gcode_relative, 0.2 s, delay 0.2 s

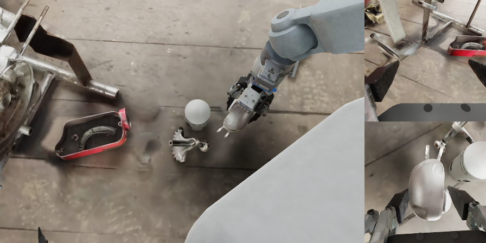R 251 -236 78, -10 42 -90, 93 36 7, 62. L 305 333 235, 79 -21 -57, -27 -96 -1, 101. Camera 108 52 1194, 19 -14 -97, -60 -80 0

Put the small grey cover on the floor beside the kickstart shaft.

T1 G91 G1 X-32.5 Y32.1 Z3.6 A-0.1 B0.4 C-0.8 S21.2
